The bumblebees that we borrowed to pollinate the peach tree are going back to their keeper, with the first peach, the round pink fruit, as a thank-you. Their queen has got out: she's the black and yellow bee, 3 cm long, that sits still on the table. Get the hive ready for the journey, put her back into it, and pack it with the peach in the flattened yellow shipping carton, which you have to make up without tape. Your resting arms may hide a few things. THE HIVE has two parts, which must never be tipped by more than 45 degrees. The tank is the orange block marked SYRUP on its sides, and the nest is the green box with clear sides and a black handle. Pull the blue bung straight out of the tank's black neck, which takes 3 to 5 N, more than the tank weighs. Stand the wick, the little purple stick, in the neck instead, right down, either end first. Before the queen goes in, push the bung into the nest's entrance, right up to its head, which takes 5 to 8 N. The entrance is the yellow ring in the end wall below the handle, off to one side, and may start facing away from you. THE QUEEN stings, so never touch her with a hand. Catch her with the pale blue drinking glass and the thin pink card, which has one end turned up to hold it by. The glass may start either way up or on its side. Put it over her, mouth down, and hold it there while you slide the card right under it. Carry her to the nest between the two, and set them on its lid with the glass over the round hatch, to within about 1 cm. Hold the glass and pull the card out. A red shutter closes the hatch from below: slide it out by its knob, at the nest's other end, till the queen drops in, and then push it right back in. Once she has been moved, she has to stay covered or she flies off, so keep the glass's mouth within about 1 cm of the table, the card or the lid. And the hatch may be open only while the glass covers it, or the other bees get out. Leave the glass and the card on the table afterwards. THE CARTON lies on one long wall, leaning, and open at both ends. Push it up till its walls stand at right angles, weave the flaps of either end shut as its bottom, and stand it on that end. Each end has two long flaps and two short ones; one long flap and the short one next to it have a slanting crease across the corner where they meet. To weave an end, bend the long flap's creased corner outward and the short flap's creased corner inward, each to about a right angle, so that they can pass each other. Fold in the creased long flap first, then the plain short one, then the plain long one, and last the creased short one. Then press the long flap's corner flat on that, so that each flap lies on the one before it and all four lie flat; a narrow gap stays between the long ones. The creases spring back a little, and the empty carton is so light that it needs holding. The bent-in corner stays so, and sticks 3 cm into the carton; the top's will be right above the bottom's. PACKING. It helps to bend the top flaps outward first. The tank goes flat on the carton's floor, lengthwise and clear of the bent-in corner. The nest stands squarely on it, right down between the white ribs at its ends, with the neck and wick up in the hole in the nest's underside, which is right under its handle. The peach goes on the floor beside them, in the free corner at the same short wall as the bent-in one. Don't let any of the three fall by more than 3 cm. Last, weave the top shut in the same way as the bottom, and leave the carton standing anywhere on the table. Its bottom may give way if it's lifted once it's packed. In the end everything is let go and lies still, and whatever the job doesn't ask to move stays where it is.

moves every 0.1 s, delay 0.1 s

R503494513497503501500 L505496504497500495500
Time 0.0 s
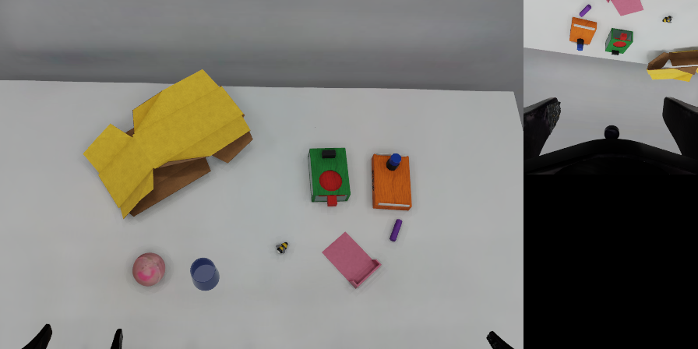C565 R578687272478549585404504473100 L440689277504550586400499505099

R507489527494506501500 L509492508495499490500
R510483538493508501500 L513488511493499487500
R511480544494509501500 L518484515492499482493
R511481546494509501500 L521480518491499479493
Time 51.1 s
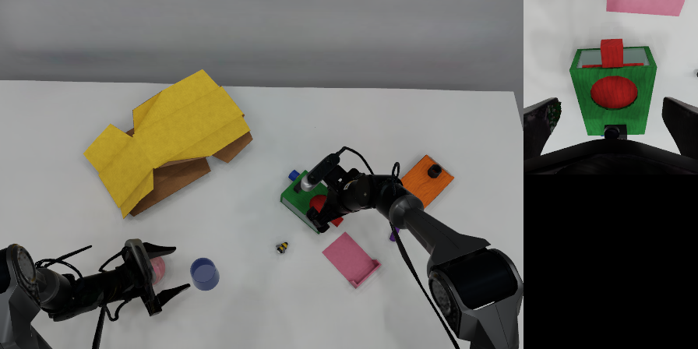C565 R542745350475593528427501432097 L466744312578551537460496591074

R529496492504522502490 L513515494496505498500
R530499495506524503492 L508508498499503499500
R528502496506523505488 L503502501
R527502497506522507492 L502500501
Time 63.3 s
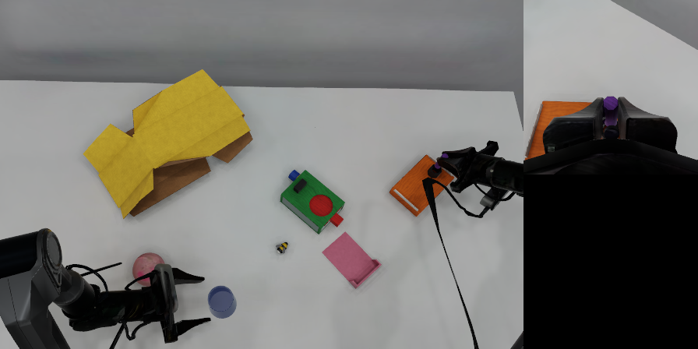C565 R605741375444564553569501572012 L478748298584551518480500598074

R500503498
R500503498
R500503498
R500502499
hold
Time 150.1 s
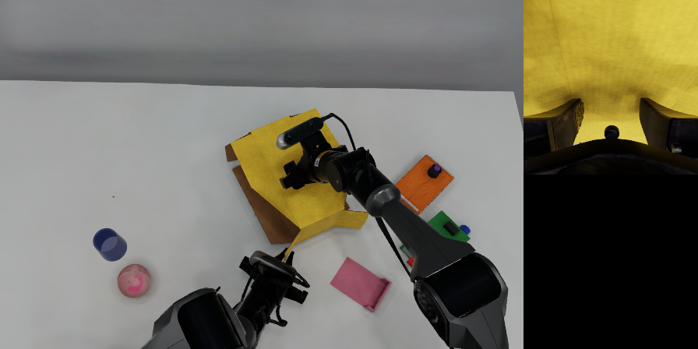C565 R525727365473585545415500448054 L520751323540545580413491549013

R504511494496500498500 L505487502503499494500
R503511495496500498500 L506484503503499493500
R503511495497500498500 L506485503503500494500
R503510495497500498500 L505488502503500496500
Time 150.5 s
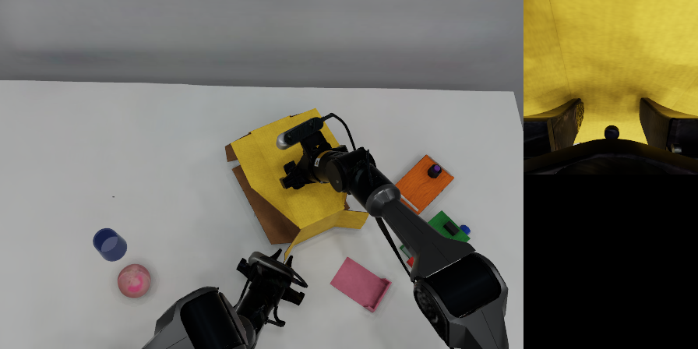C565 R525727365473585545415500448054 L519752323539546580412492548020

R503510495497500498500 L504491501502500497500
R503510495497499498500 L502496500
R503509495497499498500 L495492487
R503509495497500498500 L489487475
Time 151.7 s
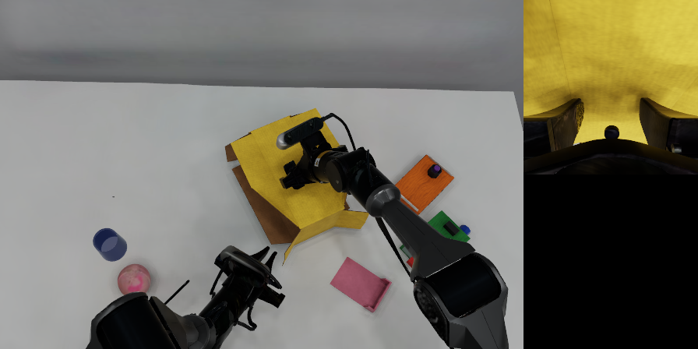C565 R525727365473585545415500448054 L511730320552542574419499558008

R503510495497499498500 L493477520495518504500
R503509495497500498500 L506488523496514503495
R503509495497500498500 L512497525497510503495
R503510495497500498500 L514503521498507503500
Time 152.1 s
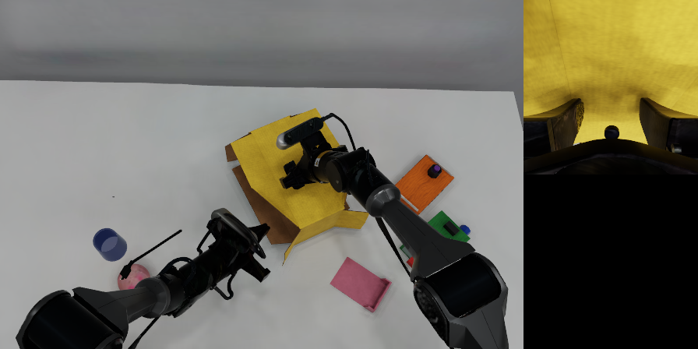C565 R525727365473585545415500448054 L510721330566545561431501573000

R503509495497499498500 L512505517498504503500
R503509495497499498500 L510505514497502503500
R503509495497500498500 L508504512497500503500
R503510495497500498500 L506504509498500503500
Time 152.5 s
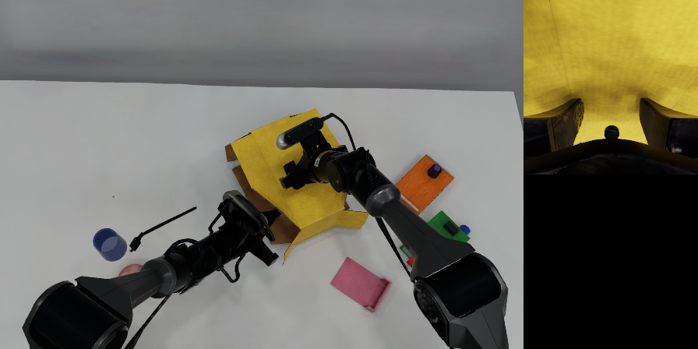C565 R525727365473585545415500448054 L514720334567545559434501575000

R503509495497500498500 L505505508498500503500
R503509495497499498500 L506506507
R503510495497499498500 L507506507
R503509495497499498500 L507505507
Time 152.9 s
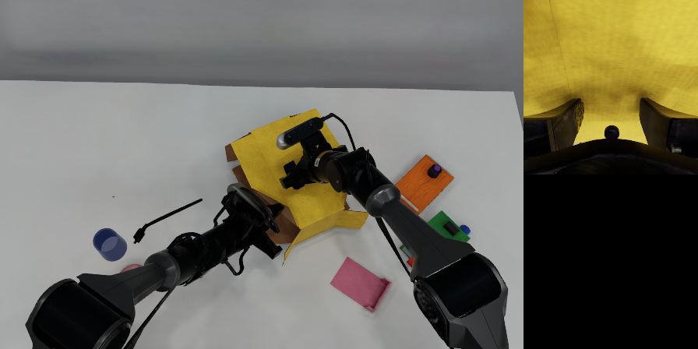C565 R525727365473585545415500448054 L515719337567546559434501575000

R503509495497500498500 L507506507
R503510495497500498500 L507506505
R503509495497500498500 L505507503
R503509495497499498500 L504507501
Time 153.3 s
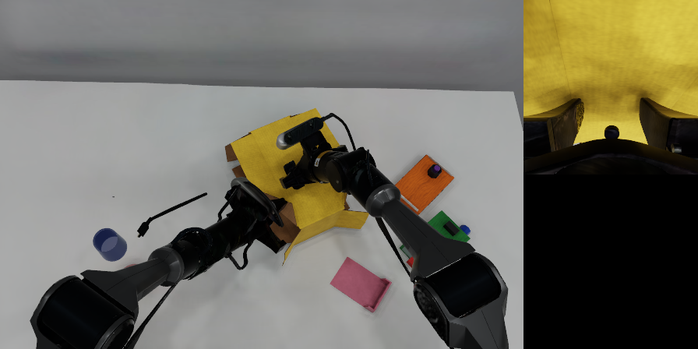C565 R525727365473585545415500448054 L517719339567546559433502574000

R503510495497499498500 L503507500
R503510495497499498500 L502507500
R503509495497500498500 L502507500
R503509495497500498500 L502507500
R503509495497500498500 L502507499
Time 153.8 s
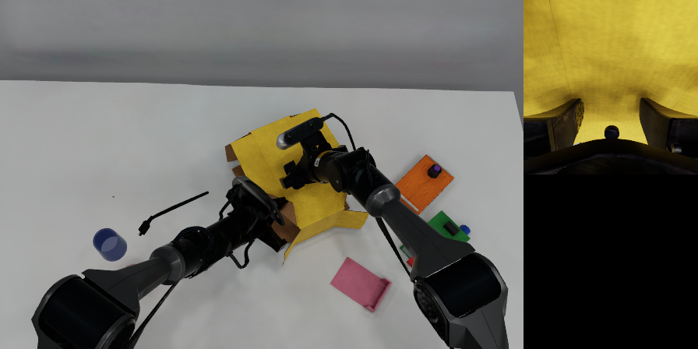C565 R525727365473585545415500448054 L518719340567546558433501575000

R503509495497499498500 L501506499
R503510495497499498500 L500504499
R503509495497499498500
R503509495497500498500
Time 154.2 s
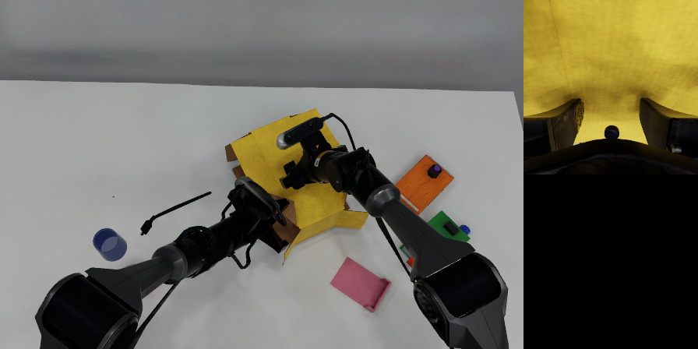C565 R525727365473585545415500448054 L518720340566548558434501575000

R503510495497500498500
R503510495497500498500
R503509495497499498500 L494495487
R503509495497499498500 L490490474498500502500
R503510495497499498500 L489488473
R503509495497500498500 L494484469497499503500
R503509495497500498500 L497484465496499503500
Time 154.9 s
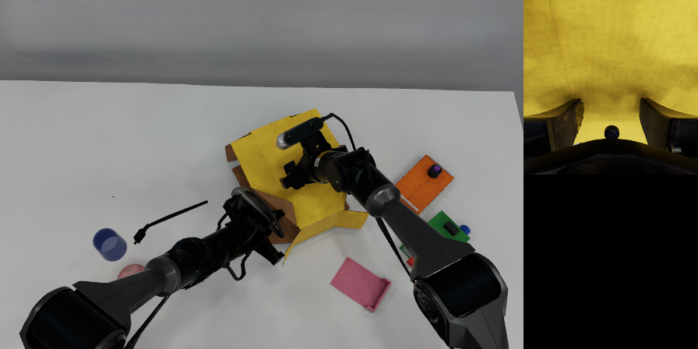C565 R525727365473585545415500448054 L516719333565551556435500576000

R503509495497500498500 L499485458494499504500
R503509495497499498500 L498489470495498502500
R503509495497499498500 L500495470494498503500
R503509495497499498500 L503500467494498504500
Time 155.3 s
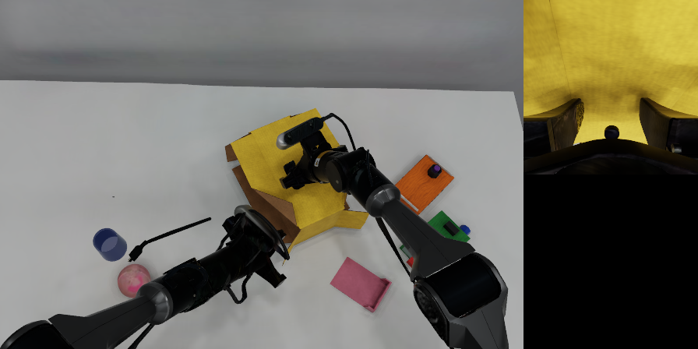C565 R525727365473585545415500448054 L516715321562558553435500576000

R503510495497500498500 L509514473495499504500
R503510495497500498500 L513526485496499503500
R503509495497500498500 L511528496498498502500
R503509495497499498500 L513531504
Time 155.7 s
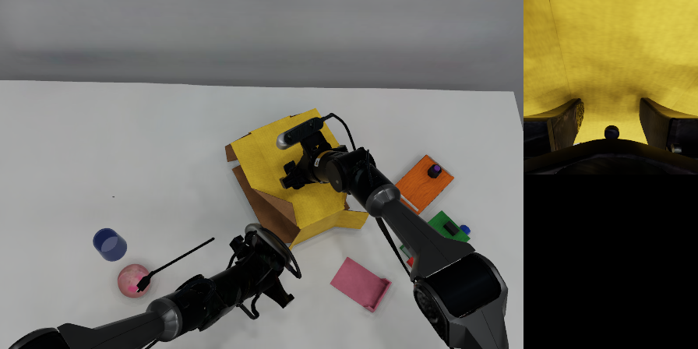C565 R525727365473585545415500448054 L519723313557566549435501576000

R503510495497499498500 L516530510
R503509495497499498500 L518529513501499498500
R503509495497500498500 L513518513502499497500
R503509495497500498500 L507508512502499496500
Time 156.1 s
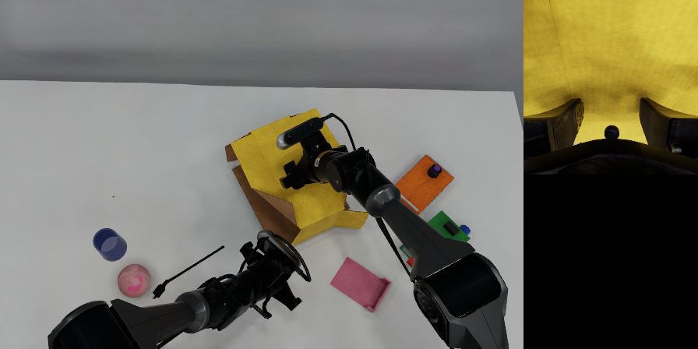C565 R525727365473585545415500448054 L522734314556568548434500575000

R503509495497500498500 L495500515502499496500
R503509495497499498500 L486496519502499497500
R503510495497499498500 L480495523502498497500
R503509495497499498500 L479496522502499498500
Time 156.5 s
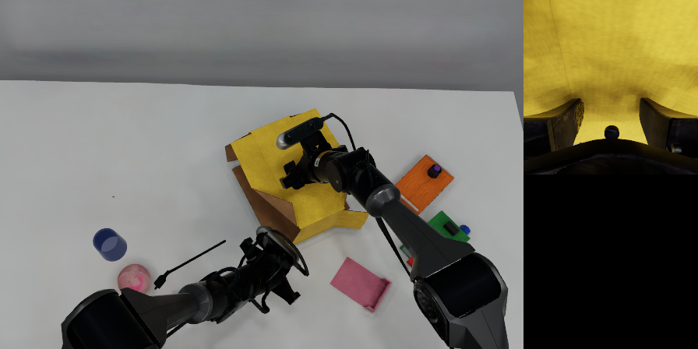C565 R525727365473585545415500448054 L521736318556567548434501576000

R503509495497499498500 L486496515502499497500
R503509495497500498500 L490497515501499497500
R503509495497500498500 L491498516501499497500
R503510495497500498500 L492499517
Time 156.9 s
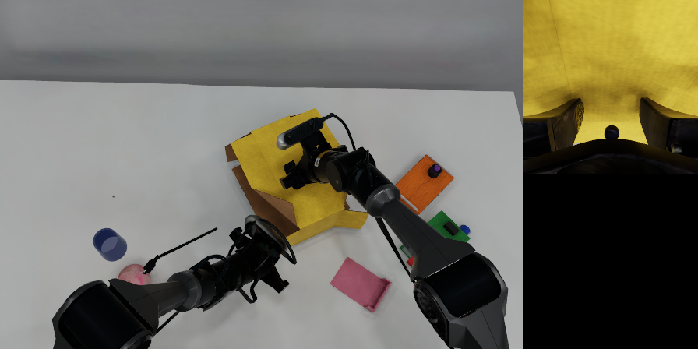C565 R525727365473585545415500448054 L516737323557567549434501575000

R503509495497499498500 L495499517
R503509495497499498500 L499499515502499498500
R503509495497499498500 L501498514501499497500
R503509495497499498500 L501498513501499497500
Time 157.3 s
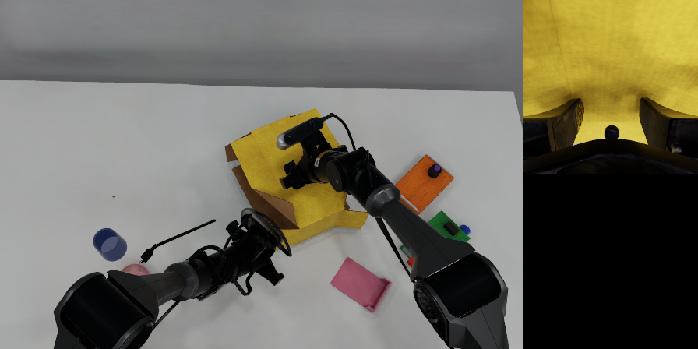C565 R525727365473585545415500448054 L515738327556567549435500576000

R503509495497500498500 L500498513501499497500
R503509495497499498500 L500499513502499498500
R503509495497500498500 L500498511501498497500
R503509495497499498500 L501497507501499498500
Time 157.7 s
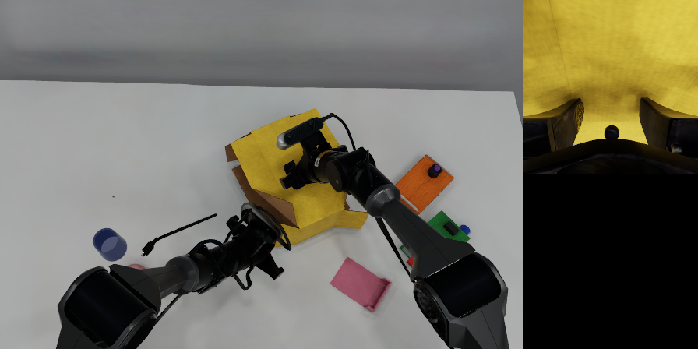C565 R525727365473585545415500448054 L515739330556566549434500576000

R503510495497500498500 L501497505
R503509495497500498500 L501497504
R503509495497500498500 L501497504
R503509495497499498500 L500497504
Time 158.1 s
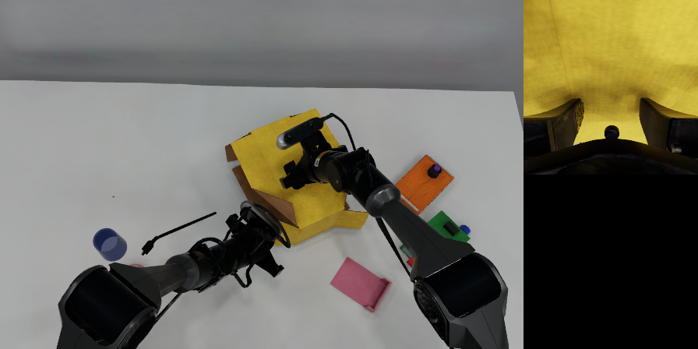C565 R525727365473585545415500448054 L515739330556566549434500575000

R503509495497499498500 L501497504
R503509495497499498500 L501497503
R503509495497499498500 L502497502
R503510495497499498500 L501498502
R503509495497499498500 L501498502
R502509495497499498500 L501498502
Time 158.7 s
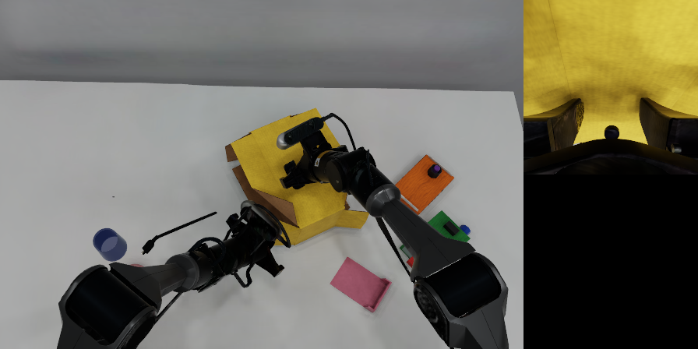C565 R525727365473585545414500448054 L515739330557566549434500575000

R502509495497499498500 L500498501
R502509495497499498500
R502509495497499498500
R502509495497499498500
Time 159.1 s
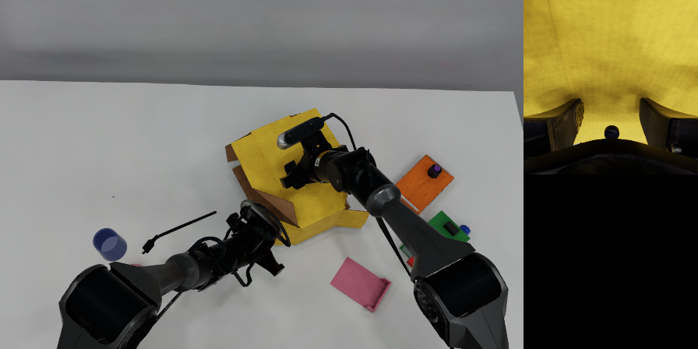C565 R525727365473585545414500448054 L515738331557565550434501575000

R502509495497499498500
R502509495497499498500
R502509495497499498500
R502509495497499498500 L494494497
R502509495497499498500 L489488494
R502509495497499498500 L489486499
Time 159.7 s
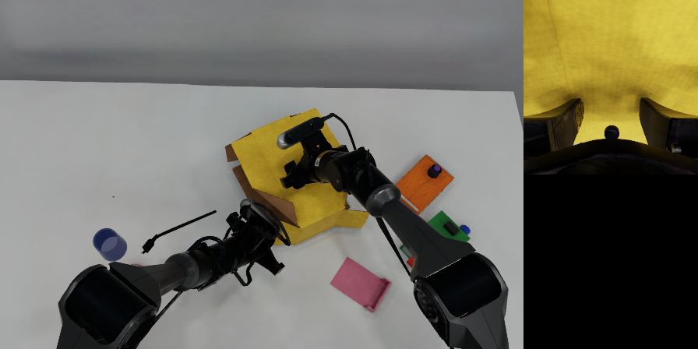C565 R525727365473585545414500448054 L515737331558565550434501575000

R502509495497499498500 L492489504499499501500
R502509495497499498500 L497499508
R502509495497499498500 L502504510
R502509495497499498500 L502506508
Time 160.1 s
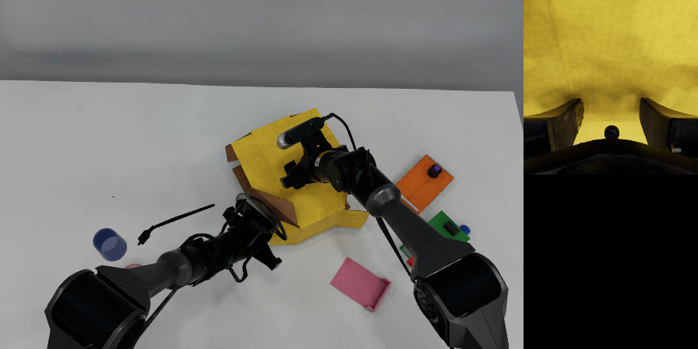C565 R525727365473585545414500448054 L514733333559563551434502575000

R502509495497499498500 L501511505499500503500
R502509495497499498500 L500512503498500503500
R502509495497499498500 L501512503499500503500
R502509495497499498500 L501511503
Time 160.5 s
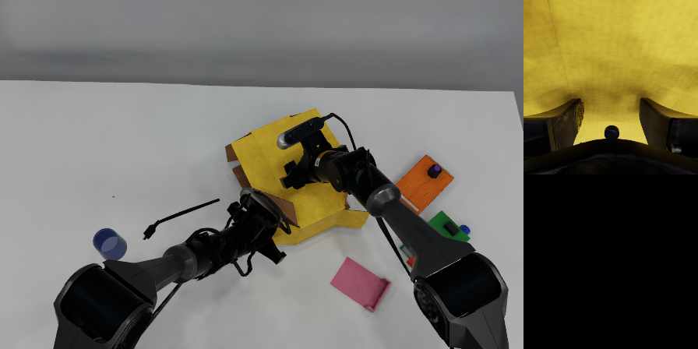C565 R525727365473585545414500448054 L516734336559563551433502575000

R502509495497499498500 L501511503
R502509495497499498500 L501511504
R502509495497499498500 L500508502
R502509495497499498500 L499506500
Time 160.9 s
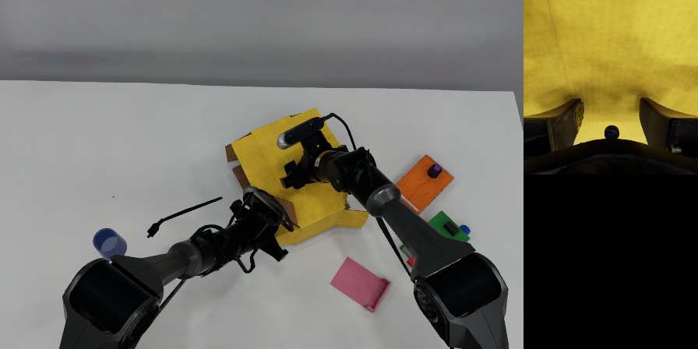C565 R525727365473585545414500448054 L517737338558563551433501575000

R502509495497499498500 L498505499
R502509495497499498500 L498505498
R502509495497499498500 L498505498
R502509495497499498500 L498504498
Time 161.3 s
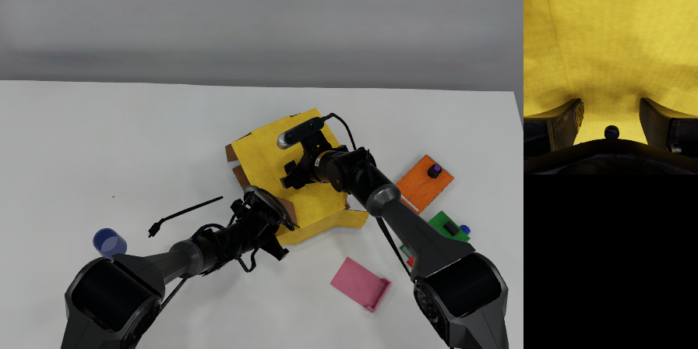C565 R525727365473585545414500448054 L517737338558563551433501574000

R502509495497499498500 L498504498
R502509495497499498500 L498504498
R502509495497499498500 L499503498
R502509495497499498500 L500502498
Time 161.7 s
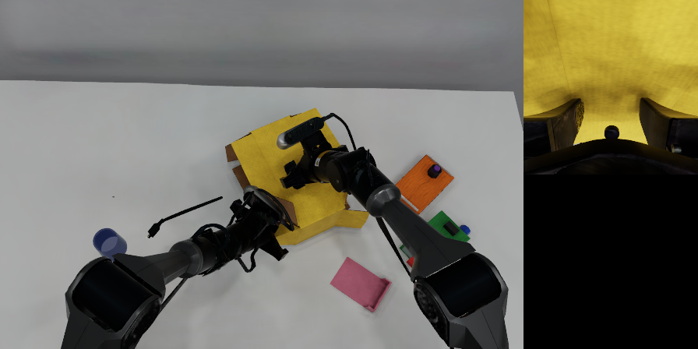C565 R525727365473585545414500448054 L517738338557564551433501574000

R502509495497499498500
R502509495497499498500
R502509495497499498500
R502509495497499498500 L489486495
R502509495497499498500 L478471491
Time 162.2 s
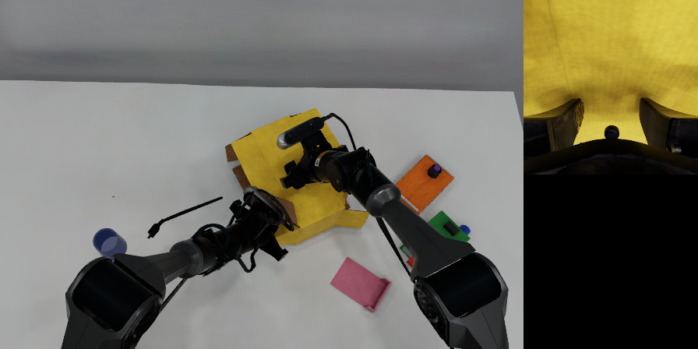C565 R525727365473585545414500448054 L516738338557565551433501574000

R502509495497499498500 L469454490
R502509495497499498500 L464443492502499498500
R502509495497499498500 L463444507504499496500
R502509495497499498500 L464448521505499495500
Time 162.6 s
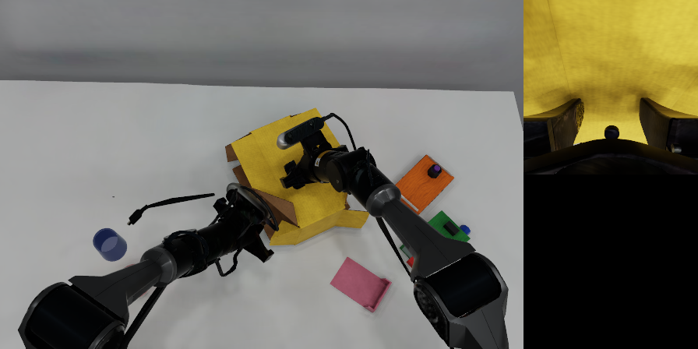C565 R525727365473585545414500448054 L508724335558564551434501575000

R502509495497499498500 L470461533505500495500
R502509495497499498500 L479467538506500494500
R502509495497499498500 L484472539506501493500
R502509495497499498500 L491482526504501495500
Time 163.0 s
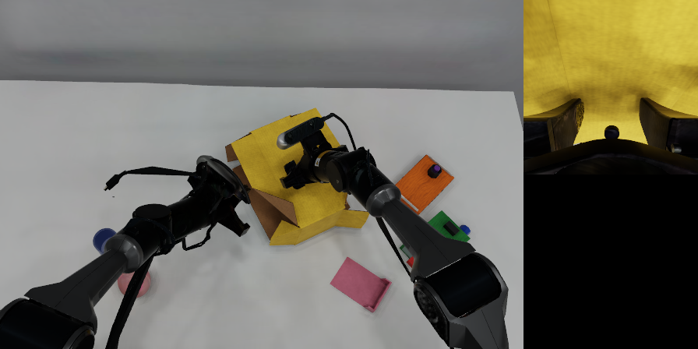C565 R525727365473585545414500448054 L499712345560558556432500573000

R502510495497499498500 L498495527503501495500
R502509495497499498500 L503504533503501496500
R502509495497499498500 L505506537503501496500
R502509495497499498500 L509511535503500496500
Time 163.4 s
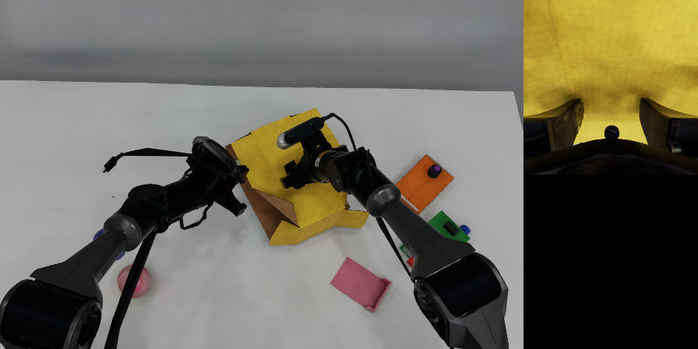C565 R525727365473585545414500448054 L499713356563553556433500575000

R502509495497499498500 L513516533502500497500
R502509495497499498500 L513516528502499497500
R502509495497499498500 L509514517
R502509495497499498500 L503511507
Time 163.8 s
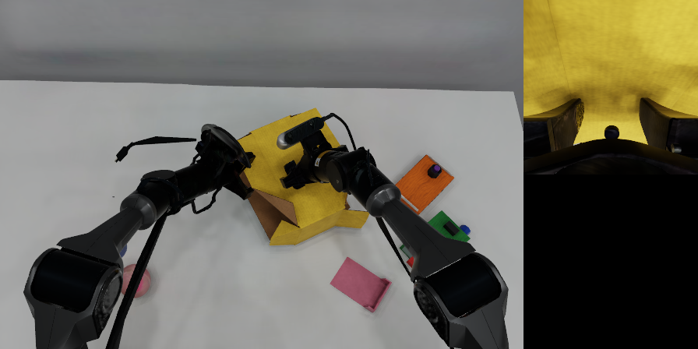C565 R525727365473585545414500448054 L502720364563552557432501574000

R502509495497499498500 L496513502
R502509495497499498500 L492516498
R502509495497499498500 L491521498
R502509495497499498500 L491524499
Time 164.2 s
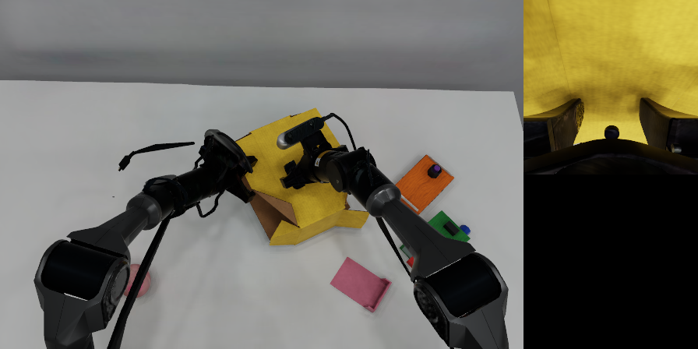C565 R525727365473585545414500448054 L502725364564551557433500574000

R502509495497499498500 L496526502
R502509495497499498500 L499527504
R502509495497499498500 L503526505
R502509495497499498500 L505521507
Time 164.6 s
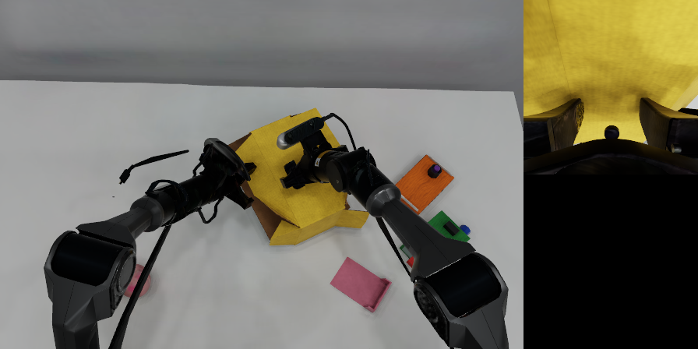C565 R525727365473585545414500448054 L502734364564551557433501574000

R502509495497499498500 L507515507
R502509495497499498500 L507507505
R502509495497499498500 L508503505
R502509495497499498500 L509501505
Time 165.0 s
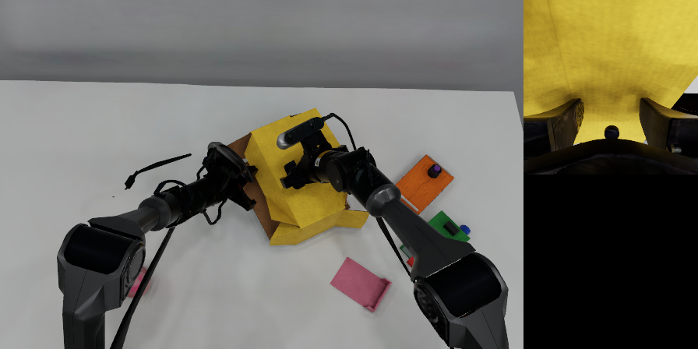C565 R525727365473585545414500448054 L503739366564551558432501574000

R502509495497499498500 L510501505
R502509495497499498500 L510501505
R502509495497499498500 L510501505
R502509495497499498500 L510502505
